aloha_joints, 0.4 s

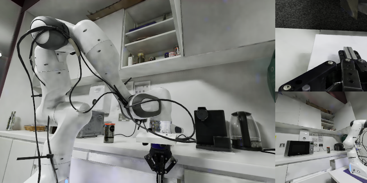R joints 15 -29 -90 -148 -44 138 -41, 150 -397 335, 2 1 -100, -4 100 1, 0. Camera -373 -580 529, 85 47 25, 48 -88 3
[0.264, -0.505, -1.569, -2.587, -0.766, 2.407, -0.714, 0.00]

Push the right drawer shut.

[0.345, -0.532, -1.641, -2.592, -0.756, 2.508, -0.687, 0.00]
